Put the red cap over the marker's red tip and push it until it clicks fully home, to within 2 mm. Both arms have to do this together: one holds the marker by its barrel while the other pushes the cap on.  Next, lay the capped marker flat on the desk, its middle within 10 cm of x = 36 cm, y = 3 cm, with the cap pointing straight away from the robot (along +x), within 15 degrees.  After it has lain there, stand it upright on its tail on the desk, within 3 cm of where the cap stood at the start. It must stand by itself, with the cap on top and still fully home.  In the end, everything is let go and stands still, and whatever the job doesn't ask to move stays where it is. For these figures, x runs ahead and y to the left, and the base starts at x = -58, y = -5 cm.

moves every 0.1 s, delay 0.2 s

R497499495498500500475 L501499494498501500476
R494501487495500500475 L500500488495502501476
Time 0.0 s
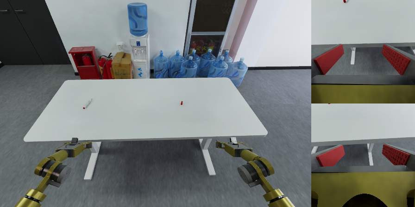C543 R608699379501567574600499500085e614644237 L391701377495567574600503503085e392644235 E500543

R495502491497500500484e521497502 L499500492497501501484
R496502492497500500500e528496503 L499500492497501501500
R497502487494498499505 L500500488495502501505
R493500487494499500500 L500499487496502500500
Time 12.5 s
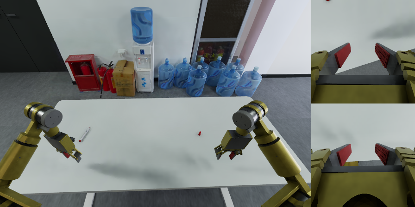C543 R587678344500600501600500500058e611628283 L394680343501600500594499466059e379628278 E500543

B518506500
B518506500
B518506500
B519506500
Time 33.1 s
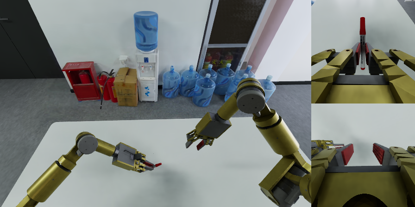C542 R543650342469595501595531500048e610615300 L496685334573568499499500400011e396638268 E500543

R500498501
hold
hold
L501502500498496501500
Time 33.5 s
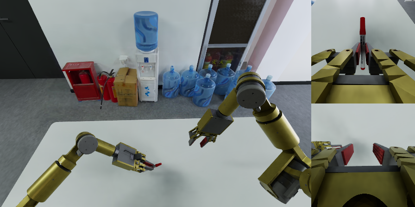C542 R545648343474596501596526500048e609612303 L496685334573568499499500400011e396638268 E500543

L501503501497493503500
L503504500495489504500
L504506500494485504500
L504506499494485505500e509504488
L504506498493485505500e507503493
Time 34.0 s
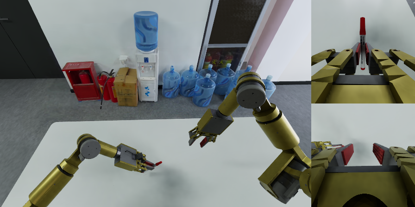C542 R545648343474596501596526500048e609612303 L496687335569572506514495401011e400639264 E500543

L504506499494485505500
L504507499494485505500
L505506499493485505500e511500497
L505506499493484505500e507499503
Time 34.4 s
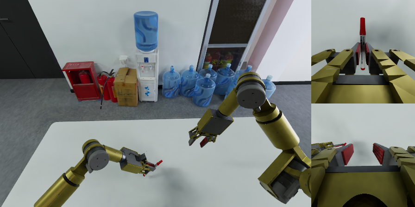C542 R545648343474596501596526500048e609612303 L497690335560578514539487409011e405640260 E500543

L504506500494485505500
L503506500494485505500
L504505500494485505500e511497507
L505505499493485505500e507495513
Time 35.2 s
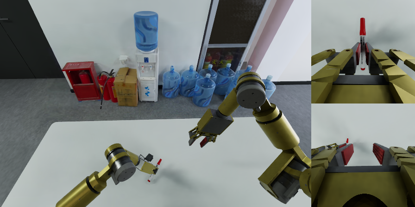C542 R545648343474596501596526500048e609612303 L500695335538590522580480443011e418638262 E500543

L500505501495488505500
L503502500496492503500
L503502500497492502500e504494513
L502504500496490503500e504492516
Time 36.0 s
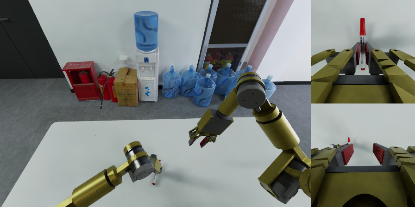C542 R545648343474596501596526500048e609612303 L502698334524595519594482470011e425633271 E500543

L502502500497493502500e499492517
L499502501498494503500
L501501501498495502500
L502502500498495501500
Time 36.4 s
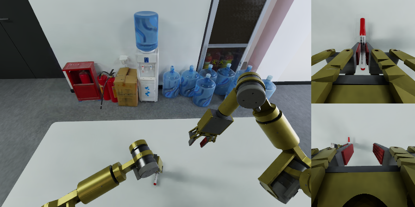C542 R545648343474596501596526500048e609612303 L502699334519597517597485481011e427630275 E500543

L502502500498495501500e501493511
L501502500498495502500e500492515
L500501502498495502500
L500502501498496502500
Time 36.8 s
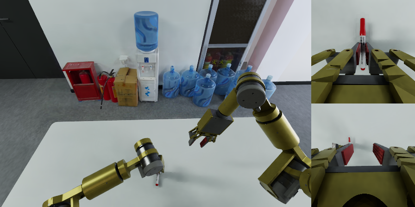C542 R545648343474596501596526500048e609612303 L503700334515598515598486489011e429628278 E500543

L501501501498495502500
L501500501499497501500
L500501501499498501500
L500502500498495502500
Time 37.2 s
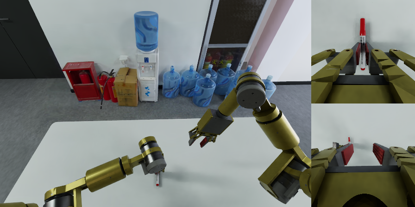C542 R545648343474596501596526500048e609612303 L503701334511599513599489497011e430624283 E500543

L501501501498495502500
hold
hold
hold
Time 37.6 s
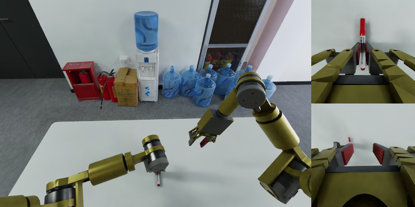C543 R543649342474596501596526500048e607613301 L501703333509599510600491503011e428622286 E500543

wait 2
L500501500
L500502500
L500503500
L500503500
L500502500
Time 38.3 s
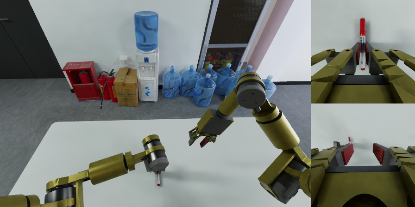C542 R545648343474596501596526500048e609612303 L503702334508599511600491503011e430620288 E500543

L500502500
L499502500
L499502500
L500502500
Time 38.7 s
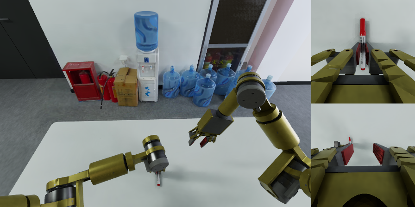C542 R545648343474596501596526500048e609612303 L503703335509599511600491503011e430620288 E500543

L500502500
L500503500
L500502500
L500500500
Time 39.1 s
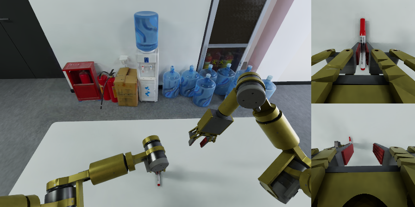C543 R543649342474596501596526500048e607613301 L501705333509599511600491503011e428621286 E500543

hold
L500499500
L499499500
hold
L500500500500500500522
L500500500500500500522
L500500500500500500517
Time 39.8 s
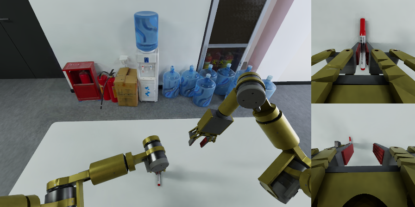C543 R543649342474596501596526500048e607613301 L501705333509599511600491503013e428621286 E500543

hold
hold
hold
hold
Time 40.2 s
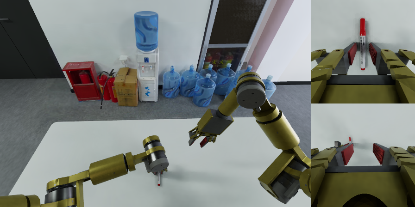C543 R543649342474596501596526500048e607613301 L501705333509599511600491503031e428621286 E500543

L500495500
L500491500
L492483501
L485475502
L473472505
L462470507
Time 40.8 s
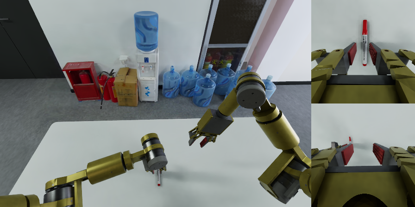C542 R545648343474596501596526500048e609612303 L501698334508599510600491503031e428621288 E500543

L458471507e475509500
L457471507e476507500
L458471507
L457470508
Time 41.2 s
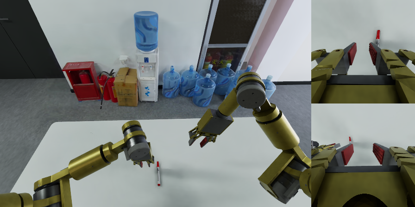C542 R545648343474596501596526500048e609612303 L485684337508599511600491503031e418623290 E500543

L458471507
L461473507
L473481505
L483488504
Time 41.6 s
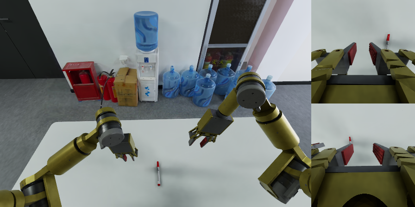C542 R545648343474596501596526500048e609612303 L466672339508599510600491503031e408623292 E500543

L492495502
L498499501
hold
hold
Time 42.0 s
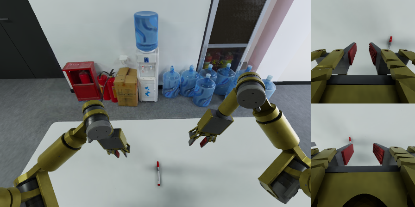C542 R545648343474596501596526500048e609612303 L460668341509599510600491504031e404623293 E500543

R497503500e497500500
R486512500498500499500e490501501
R472522500496500499500e481501502
R462531498495500498500e473501501
R456539496495500497500e467501501
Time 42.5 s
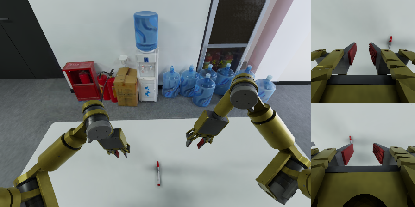C542 R541651343474597498597526499048e606612303 L460668341509599510600491504031e404623293 E500543

R452544493496499496500e463500499
R453546491497498494500e460498498
R457545491499498493500e459496497
R463542491500498493500e462495496
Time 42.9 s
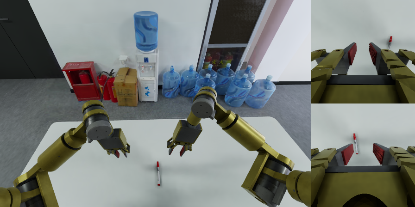C542 R521669342479598492598521498048e592612303 L460668341509599510600491504031e404623293 E500543

R470536492501497494500e466494495
R476529494503497495500e472495495
R483521496503498496500e478495496
R491512498501498497500e486496498
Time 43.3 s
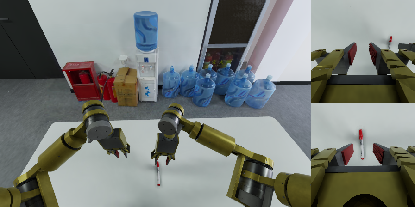C542 R506686339489599493599511501048e577610301 L460668341509599510600491504031e404623293 E500543

R497504499e494498499
hold
hold
hold
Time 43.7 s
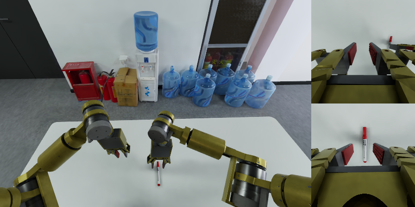C542 R503691337493600494600507503048e571609300 L460668341509599510600491504031e404623293 E500543

hold
R500501500
R500502500
R501502500
R501502500
R501502500
R501503500
R501503500
hold
R500502500
R500502500
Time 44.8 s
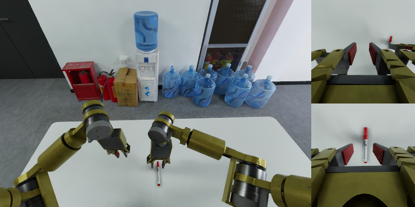C542 R502692338492600494600508504048e571609300 L460668341509599510600491504031e404623293 E500543

R500502500
R500503500
R500502500e498504496
Re498503496
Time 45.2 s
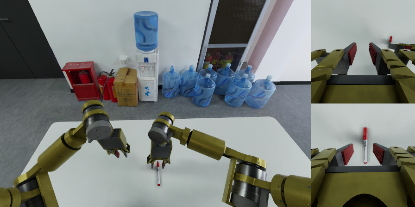C542 R503693338492600494600508503048e571610299 L460668341509599510600491504031e404623293 E500543

hold
hold
hold
R500503500500499500487
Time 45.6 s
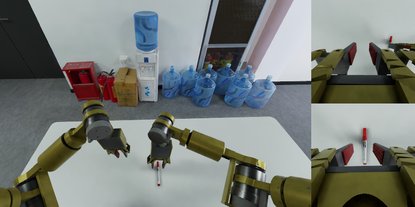C542 R503694338492600495600508504048e571610299 L460668341509599510600491504031e404623293 E500543

R500506500500499500487
R500509499500500500491
R500511500
R500510500
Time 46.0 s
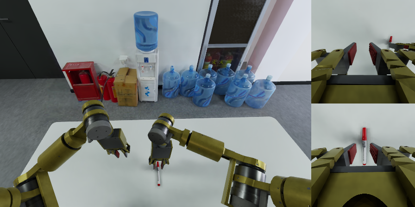C542 R503695338493600494600508504033e571610298 L460668341509599510600491504031e404623293 E500543

R501509500
R501508499
R500507499
R500507500
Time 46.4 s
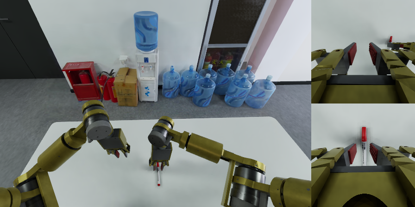C542 R503699338492600494600508504033e571611298 L460668341509599510600491504031e404623293 E500543

R500507500
R500505500
R500504500
R500502500500500500475
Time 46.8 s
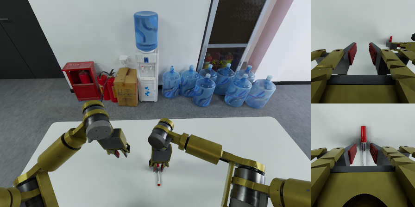C542 R503702338493600494600508504033e570612297 L460668341509599510600491504031e404623293 E500543

R500500500500500500475
R500500500500500500483
hold
hold
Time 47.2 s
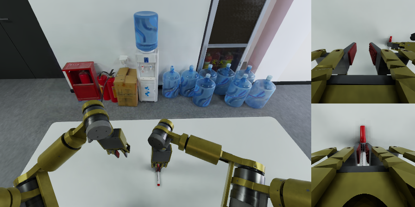C542 R503703338493600494600508504011e570612297 L460668341509599510600491504031e404623293 E500543

hold
R500497500
R500494500
R502488501503500500500
R503484501505500500500
R509486500509500501500
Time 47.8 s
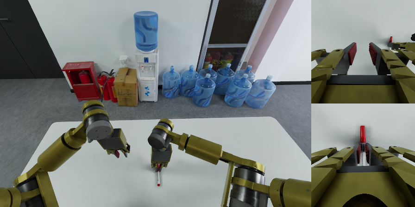C542 R503701338493600495600508504011e571613297 L460668341509599510600491504031e404623293 E500543

R514487501514499501500e525531479
R517490500516499501500e525534471
R516491498516500502495
R518491498517499501490
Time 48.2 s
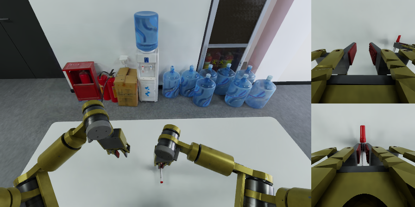C543 R505696337492599512600508506011e577623289 L457669339509599510600491504031e401624292 E500543

R518491499517499501490e519529459
R517491498517499501490e510533444
R516491496516500502490
R517491496516500502490
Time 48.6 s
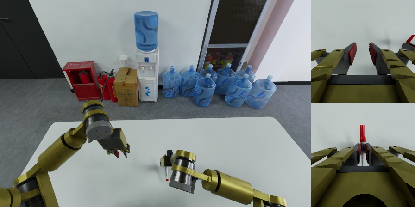C543 R513690338490592539599507509011e587635274 L457669339509599510600491504031e401624292 E500543

R518491498517499501490e513518438
R518492497516499501490e517513442
R518493496516500501490
R518492497516500501490
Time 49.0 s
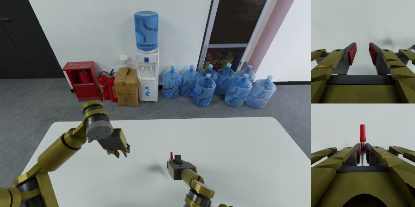C543 R520685338487577562599507512011e593644250 L457669339509599510600491504031e401624292 E500543

R518491497516499500490e528500459
R519491498517499500490e527497460
R519492497517500501490
R519492498517499500490
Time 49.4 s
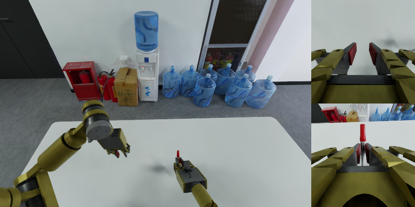C543 R527679339485558580599506514011e605645233 L457669339509599510600491504031e401624292 E500543

R518491499517499500490e523492476
R518490499517499500490e517492475
R519492498516500500490
R518491499516500500490
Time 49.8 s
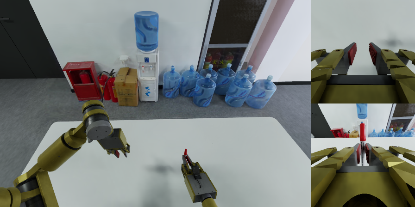C543 R535673339484533593599505516011e617643223 L457669339509599510600491504031e401624292 E500543

R516491499515499499490
R511493500511499499490e504497493
R506496500507499500490e497499487
R504500500
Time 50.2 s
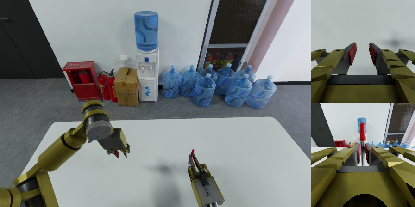C543 R542669338483511598599501517011e624641223 L457669339509599510600491504031e401624292 E500543

hold
hold
hold
R503501500e502499499
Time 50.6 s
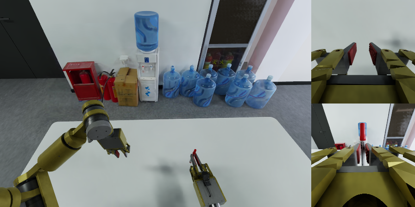C543 R543668338482506598598501517011e624640220 L457669339509599510600491504031e401624292 E500543

R511506499e509497499
R521512498501498500490e518493501
R530516497502496499490e527489501
R538518497502496499490e532486502
R543519497501495499490e535483504
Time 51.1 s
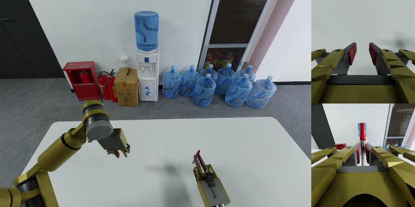C543 R550671338481505598598502519011e629638220 L457669339509599510600491504031e401624292 E500543

R545518497501494498490e536480505
R546516497500493498490e535478506
R544514498499493498490e533477506
R541511499499494498490e528479507
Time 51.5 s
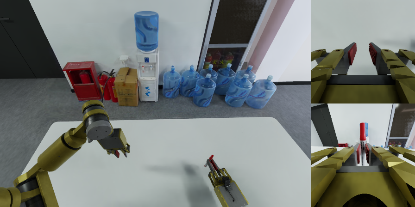C543 R568679337472503596596502528011e643631222 L457669339509599510600491504031e401624292 E500543

R535509500499494499490e523482507
R526506500499496499490e517486505
R516504500499498499490e510491503
R506501500e504496501
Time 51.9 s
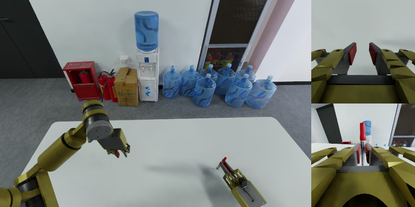C543 R584684336464505593593501536011e655623224 L457669339509599510600491504031e401624292 E500543

hold
hold
hold
hold
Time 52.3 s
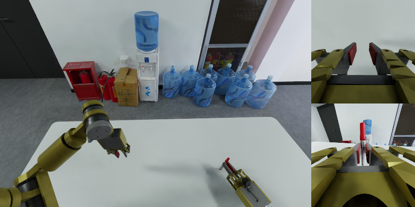C543 R587685336463506593593501537011e657621225 L457669339509599510600491504031e401624292 E500543

R500501500
R500502500
R500503500
R500503500
R500502500
R500502500
R499502500
